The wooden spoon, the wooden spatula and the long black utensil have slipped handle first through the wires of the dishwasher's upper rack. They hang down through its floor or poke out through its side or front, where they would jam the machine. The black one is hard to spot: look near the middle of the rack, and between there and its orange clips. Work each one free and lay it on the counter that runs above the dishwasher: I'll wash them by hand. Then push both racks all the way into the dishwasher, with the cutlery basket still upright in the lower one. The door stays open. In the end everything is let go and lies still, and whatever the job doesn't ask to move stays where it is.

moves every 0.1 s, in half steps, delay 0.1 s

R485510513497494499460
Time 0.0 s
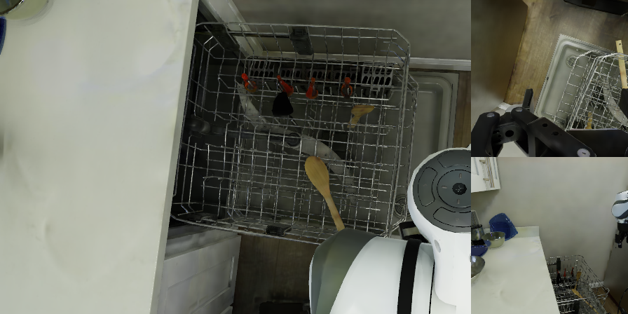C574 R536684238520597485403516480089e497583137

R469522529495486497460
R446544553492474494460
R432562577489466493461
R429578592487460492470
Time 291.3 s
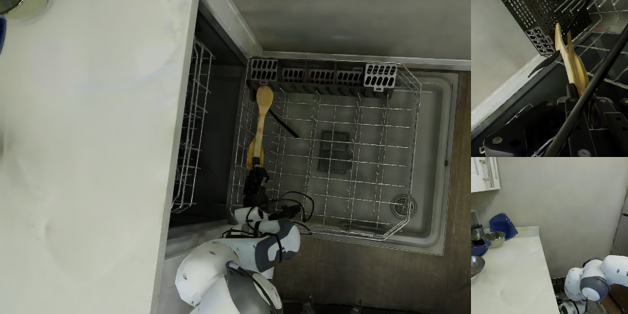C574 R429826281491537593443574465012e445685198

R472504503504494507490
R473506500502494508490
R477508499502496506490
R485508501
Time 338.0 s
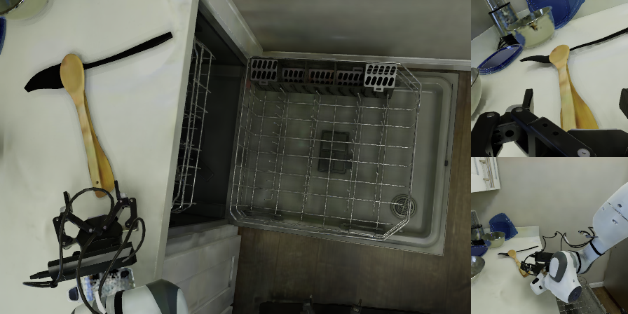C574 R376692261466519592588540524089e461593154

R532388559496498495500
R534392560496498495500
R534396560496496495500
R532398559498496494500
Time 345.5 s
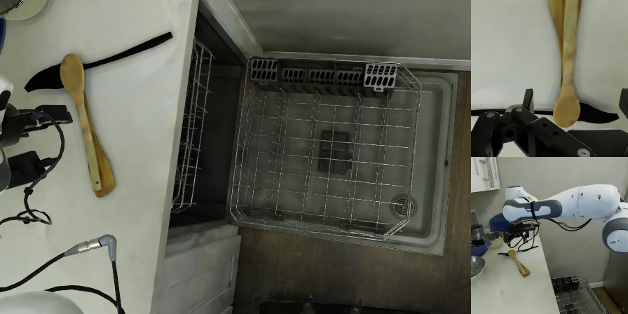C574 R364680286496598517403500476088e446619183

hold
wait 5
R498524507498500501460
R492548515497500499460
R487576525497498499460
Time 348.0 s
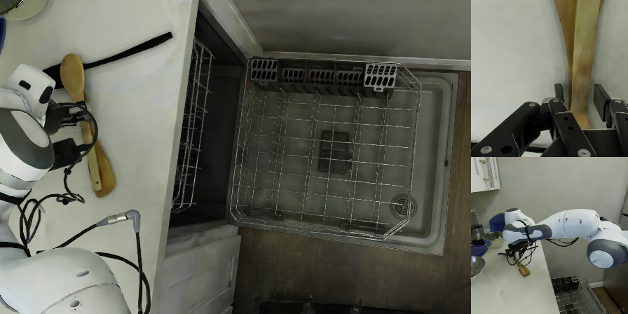C574 R362708294499599516403503476037e441637192

R483530512500496506500
R483528512500496506500
R483522512500496506500
R483516512500496506500
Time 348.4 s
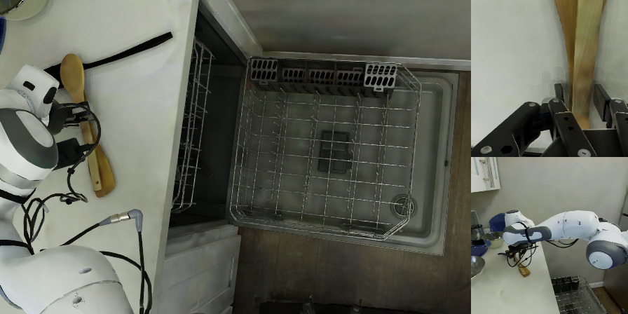C574 R362711294499599516403503476037e441638192

R483512512501496508500
R485512511501496508500
R484512509500496506500
R488512508
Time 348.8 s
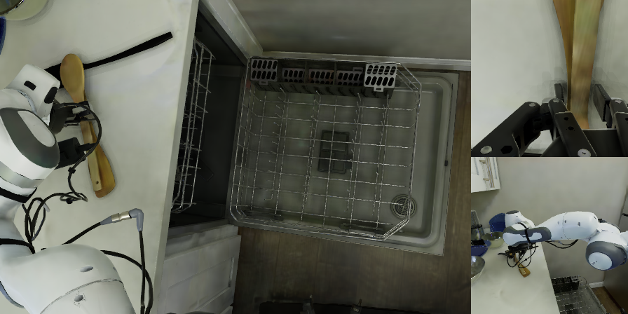C574 R361712295498599516403502476037e441639192

R492508507
R496504506
R499500503
hold
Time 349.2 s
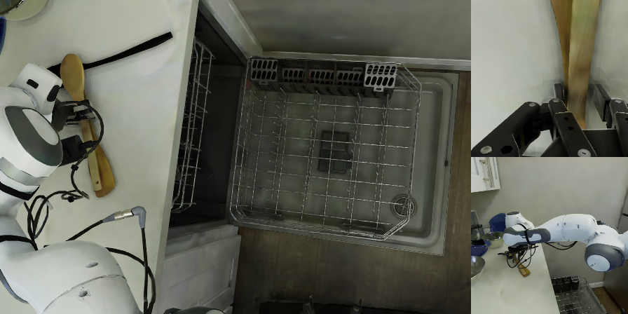C574 R360713295496599516403500475037e441642193

hold
hold
hold
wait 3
R502498499500502500463
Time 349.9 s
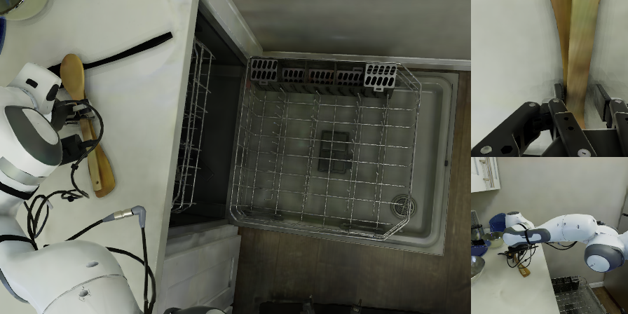C574 R360713296496599516403500474037e441642193

R501500497500502500463
R501500497500502500466
R501500497500502500475
R501500496500500500479
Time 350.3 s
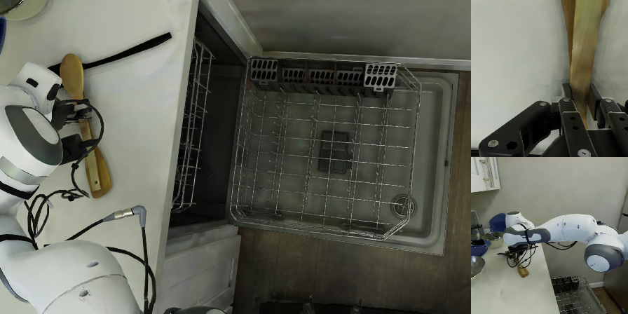C574 R360713296496599516403500475021e441642193

R501500496500500500479
R501500496500500500479
R501500496
R501500496
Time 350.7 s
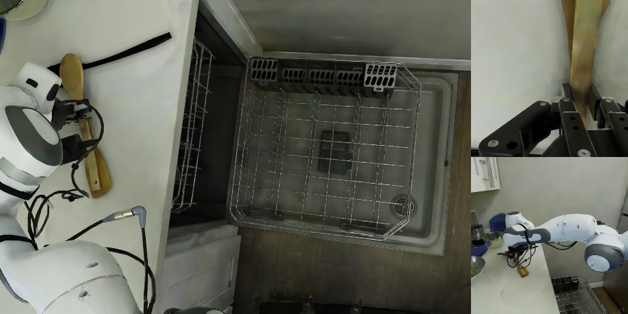C574 R360713296496599517403500475021e441642193

R501500496
hold
hold
hold
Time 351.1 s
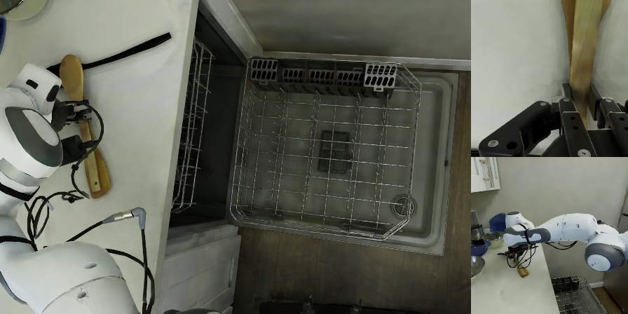C574 R360713295496599516403500474021e441641193

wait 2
R501488502
R501478504
R501468504
R503460503
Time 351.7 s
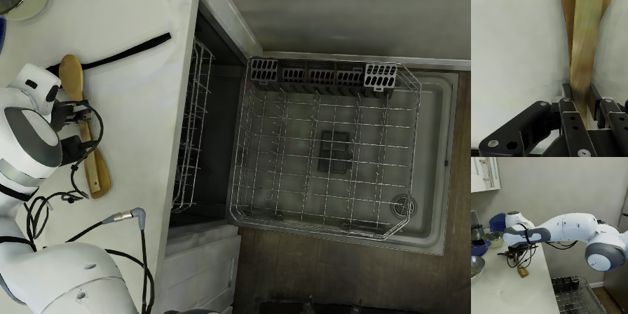C574 R360712295496599517403500474021e441640193

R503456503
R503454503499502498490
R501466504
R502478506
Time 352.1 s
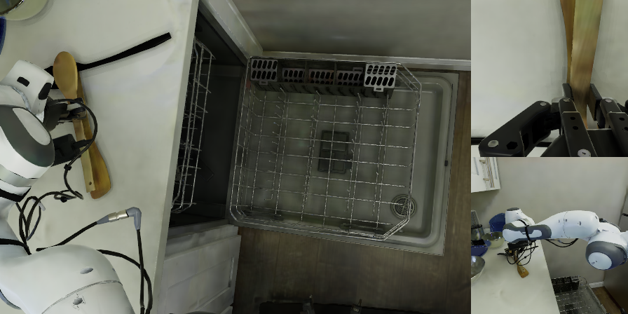C574 R360707295496598517403500475018e441639192

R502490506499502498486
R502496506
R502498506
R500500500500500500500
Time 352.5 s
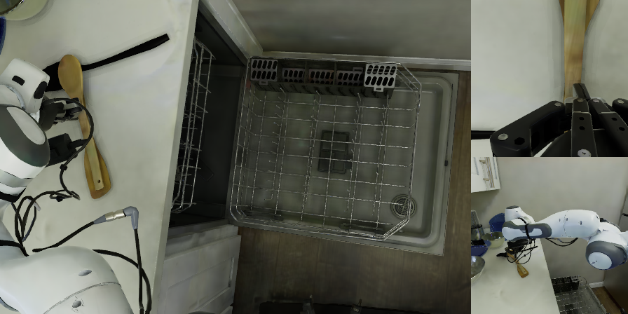C574 R360705295496599516403500474000e441639192

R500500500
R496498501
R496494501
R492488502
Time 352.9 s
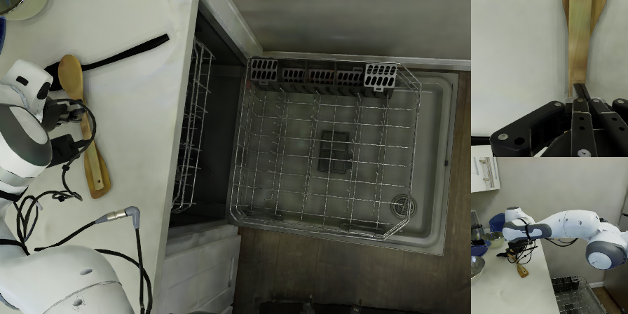C574 R361706294497599515403501475000e441639192

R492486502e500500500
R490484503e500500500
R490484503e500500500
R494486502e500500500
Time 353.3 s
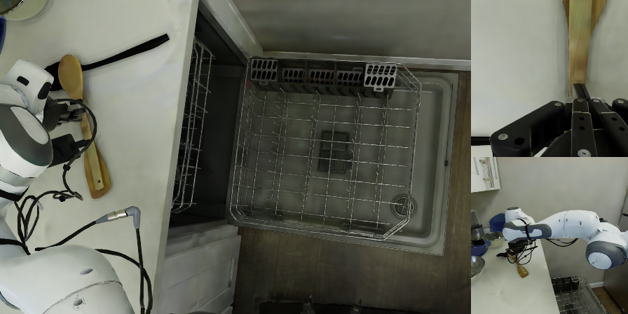C574 R361706295497599516403501475000e441639192

R496490499e500500500
R499494496e500502500
hold
Re499508503
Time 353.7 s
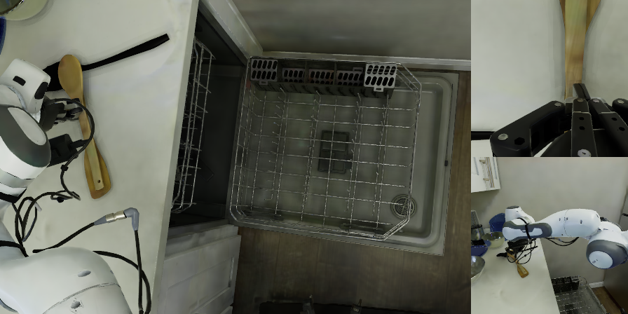C574 R360705295496599517403500475000e442638192

Re499512504
Re500514506
Re498516507
Re498516507
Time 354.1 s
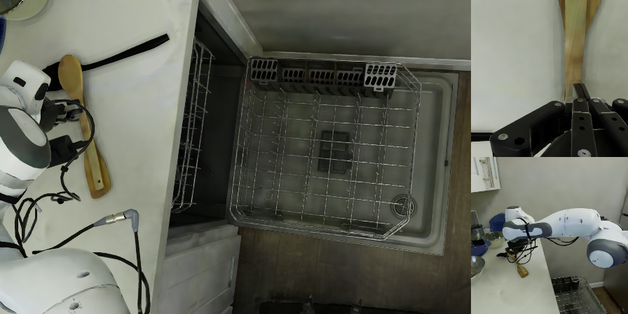C574 R360705294496599516403500475000e442636191

Re498516507
R507496475497500497500e501470485
R512492448493500498500e506434467
R518488420491500497500
R525484403489500497500
R527484414491502497500
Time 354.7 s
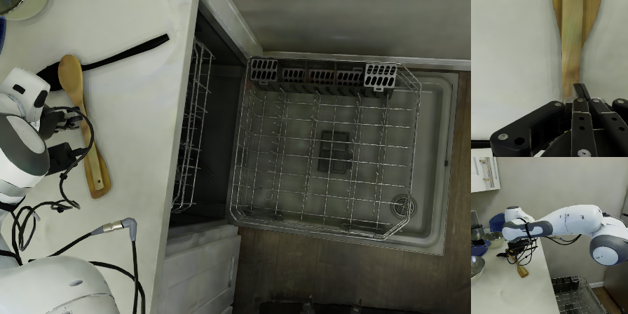C574 R361705289497599514403500474000e442631188

R530486412489502499500
R530490417491504499500
R527492422491504499500
R521494441494504500500
